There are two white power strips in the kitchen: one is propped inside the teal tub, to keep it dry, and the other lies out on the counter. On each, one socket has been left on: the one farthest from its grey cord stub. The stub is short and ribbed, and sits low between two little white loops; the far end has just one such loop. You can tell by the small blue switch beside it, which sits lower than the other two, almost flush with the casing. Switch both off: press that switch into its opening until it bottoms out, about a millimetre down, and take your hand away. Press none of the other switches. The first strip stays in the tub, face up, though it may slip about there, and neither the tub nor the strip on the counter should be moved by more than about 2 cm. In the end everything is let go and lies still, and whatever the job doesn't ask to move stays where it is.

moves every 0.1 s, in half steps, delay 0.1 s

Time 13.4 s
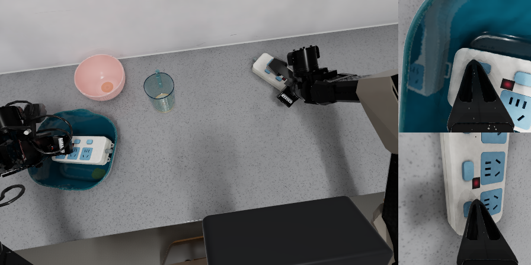C570 R572678357506582557560452563000 L407671306497588547600499508000

R501504496 L500500500500500500500
R501504496
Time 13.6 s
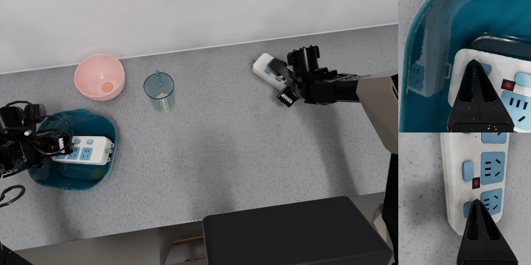C570 R572678357506582557560452564000 L407671307497588547600499508000

R500504498
R500504498 L503504496
R500492498 L500492498
R500480498 L496478501
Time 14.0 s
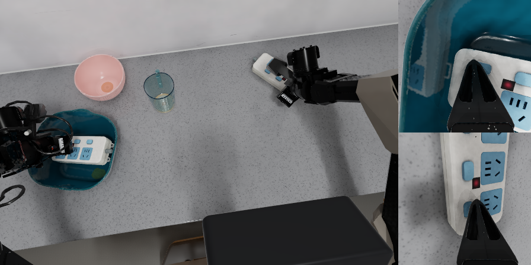C570 R573678357506582556560452564000 L407671306497588547600499508000

R500464498502500500500 L496464501502500500500
R498452500508500503500 L495454503508500503500
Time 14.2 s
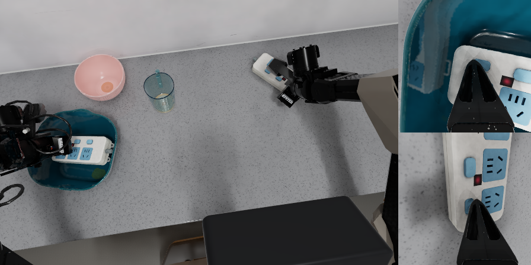C570 R573677356507584555560453565000 L407670306498589545600498508000

R495428493512500504540 L497432493512500504540
R497416481512500504540 L500414484512500504540
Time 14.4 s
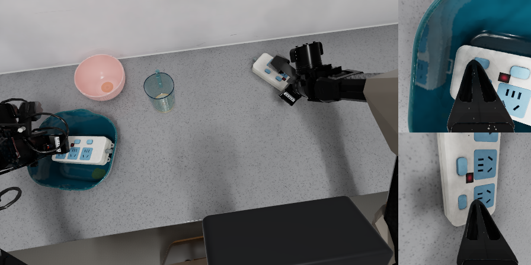C570 R573670356505582558560451563011 L407665305498588547600499507011

R499412464512500504540 L500404472513498506540
R503416454512500504540 L503402466517500507540
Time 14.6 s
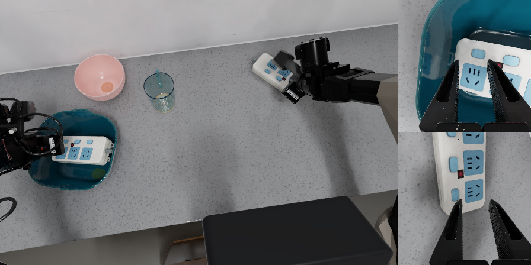C570 R572664354505580560561450562038 L407659303497588548600499508037

R503432450510500501540 L505414462515500506540
R503444454508500501540 L506428458512498504540
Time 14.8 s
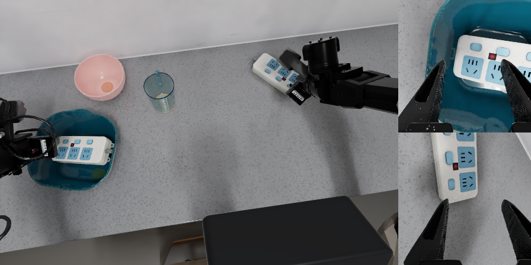C570 R573656350504578563561449560068 L407651300496585552600500507067

R502460462506500503523 L507446467510498503524
R505470468506500503509 L504458472508498503510
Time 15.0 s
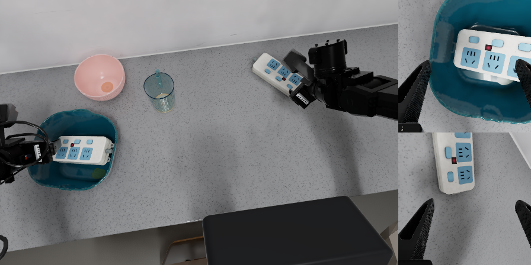C570 R573651345503576565562448559099 L408644296495583555600501508098

R505484482 L504476484506500503500
R501490494 L501488494
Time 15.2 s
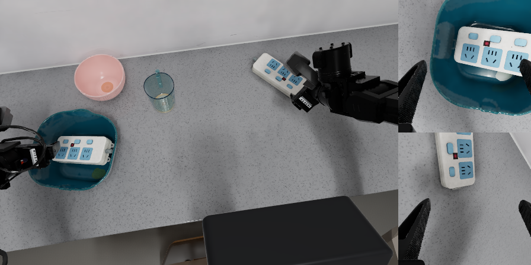C570 R573649343503576565562447558099 L409642294494583556600501508099

R500494500 L500494498
R500496500
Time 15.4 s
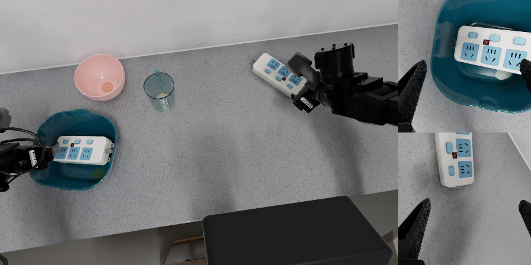C570 R573649343503576565562447558099 L409642294494582556600502508099

R500496500
R500496500
R500496500
R500496500
hold
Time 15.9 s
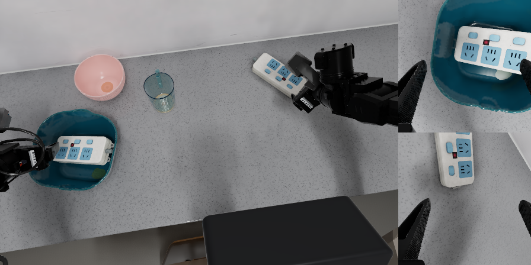C570 R573649343503576565562447558099 L409642294494582556600502508099

hold
hold
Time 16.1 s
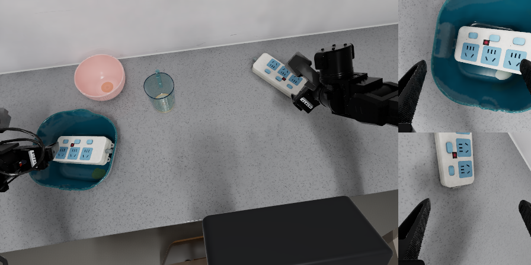C570 R573649343503576566562447558099 L409642294494582557600502508099

hold
hold
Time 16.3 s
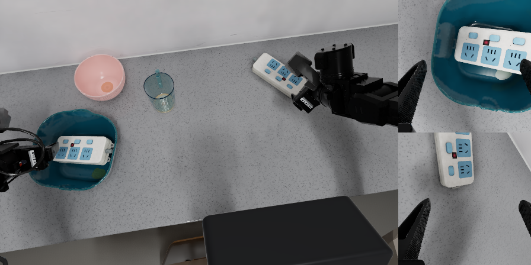C570 R573649343503575566562447558099 L409641294494582557600502508099

hold
hold
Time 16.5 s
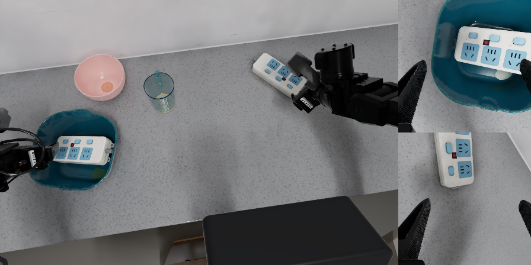C570 R573649343503575566562447558099 L409641294494582557600502508099

hold
hold
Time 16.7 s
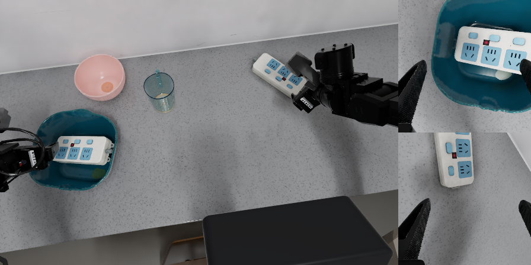C570 R573649343503575566562447558099 L409641294494582557600502508099

hold
hold
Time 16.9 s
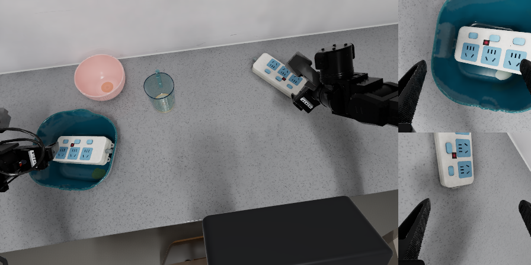C570 R573649343503575566562447558099 L409641294494582557600502508099

hold
hold
